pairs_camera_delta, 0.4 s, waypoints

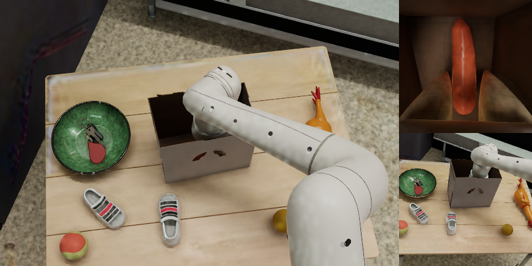R 32 50 1308, 2 48 88, 18 86 -48, 52. Camera 1253, 0 -39 -92

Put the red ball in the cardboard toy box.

position x=-1 y=-9 z=-13 rotation rx=+0.0 ry=+0.0 rz=-0.1 grip=+1
